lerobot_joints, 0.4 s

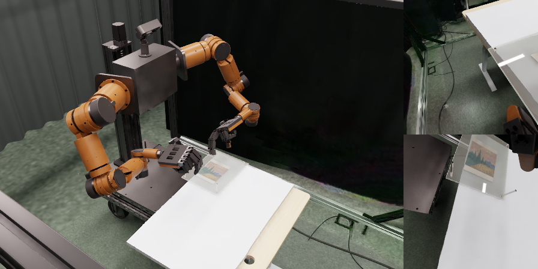R joints 120 -75 -4 91 -71 -108 -61, 389 -196 189, 30 47 -83, -88 46 -5, 34, tips -94 -77 145, -94 -112 149, -68 -127 146, -37 -90 42, -19 -109 34. L joints -93 -70 -86 80 -111 -78 -44, 351 169 60, 37 -9 -93, 30 -93 20, 131, tips -95 53 164, -164 192 133, -140 215 130, -37 91 42, -19 109 35. Camera 1210 -1358 1351, -46 68 -56, 83 56 0
{"right_j1.pos": 120.4, "right_j2.pos": -74.7, "right_j3.pos": -3.7, "right_j4.pos": 91.1, "right_j5.pos": -70.9, "right_j6.pos": -107.8, "right_j7.pos": -60.9, "right_grip.pos": 22, "right_thumb_x.pos": -93.9, "right_thumb_y.pos": -77.5, "right_thumb_z.pos": 145.2, "right_index_x.pos": -93.6, "right_index_y.pos": -111.6, "right_index_z.pos": 148.6, "right_middle_x.pos": -68.1, "right_middle_y.pos": -126.5, "right_middle_z.pos": 146.1, "right_ring_x.pos": -37.3, "right_ring_y.pos": -90.2, "right_ring_z.pos": 42.2, "right_little_x.pos": -19.4, "right_little_y.pos": -109.3, "right_little_z.pos": 34.0, "left_j1.pos": -92.9, "left_j2.pos": -70.5, "left_j3.pos": -86.3, "left_j4.pos": 79.6, "left_j5.pos": -110.8, "left_j6.pos": -78.3, "left_j7.pos": -43.9, "left_grip.pos": 87, "left_thumb_x.pos": -95.3, "left_thumb_y.pos": 53.2, "left_thumb_z.pos": 163.6, "left_index_x.pos": -164.5, "left_index_y.pos": 191.7, "left_index_z.pos": 132.7, "left_middle_x.pos": -140.5, "left_middle_y.pos": 214.6, "left_middle_z.pos": 129.9, "left_ring_x.pos": -37.2, "left_ring_y.pos": 90.8, "left_ring_z.pos": 42.4, "left_little_x.pos": -18.6, "left_little_y.pos": 109.1, "left_little_z.pos": 34.7}

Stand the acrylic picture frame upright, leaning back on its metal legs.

{"right_j1.pos": 121.6, "right_j2.pos": -71.7, "right_j3.pos": -2.7, "right_j4.pos": 92.6, "right_j5.pos": -70.6, "right_j6.pos": -107.0, "right_j7.pos": -59.6, "right_grip.pos": 22, "right_thumb_x.pos": -93.7, "right_thumb_y.pos": -77.6, "right_thumb_z.pos": 145.0, "right_index_x.pos": -93.8, "right_index_y.pos": -111.9, "right_index_z.pos": 148.6, "right_middle_x.pos": -68.3, "right_middle_y.pos": -126.8, "right_middle_z.pos": 146.2, "right_ring_x.pos": -37.2, "right_ring_y.pos": -90.3, "right_ring_z.pos": 42.7, "right_little_x.pos": -19.4, "right_little_y.pos": -109.6, "right_little_z.pos": 34.4, "left_j1.pos": -94.6, "left_j2.pos": -70.6, "left_j3.pos": -86.0, "left_j4.pos": 73.8, "left_j5.pos": -113.0, "left_j6.pos": -83.6, "left_j7.pos": -36.7, "left_grip.pos": 86, "left_thumb_x.pos": -94.8, "left_thumb_y.pos": 53.1, "left_thumb_z.pos": 163.7, "left_index_x.pos": -164.2, "left_index_y.pos": 191.4, "left_index_z.pos": 132.7, "left_middle_x.pos": -140.0, "left_middle_y.pos": 214.0, "left_middle_z.pos": 130.1, "left_ring_x.pos": -37.0, "left_ring_y.pos": 90.7, "left_ring_z.pos": 43.1, "left_little_x.pos": -18.4, "left_little_y.pos": 109.1, "left_little_z.pos": 35.2}
